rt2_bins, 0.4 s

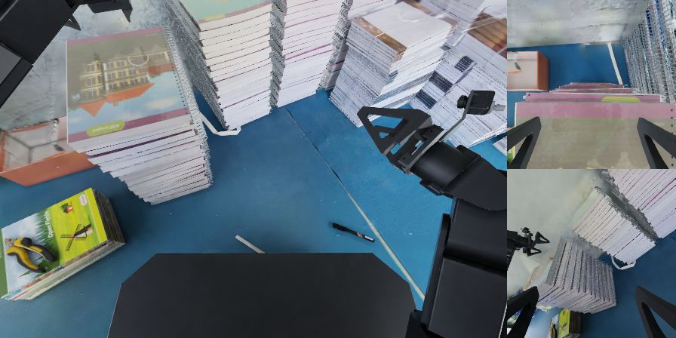R 469 -174 489, 81 56 -16, 28 -61 -74, 99. L 735 350 515, 44 18 -88, 35 -94 -1, 99. Base. Camera 218 27 779, 49 0 -87, 0 -100 0

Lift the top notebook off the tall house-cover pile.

0 128 128 128 128 128 128 2 154 139 112 120 144 129 2 128 128 128
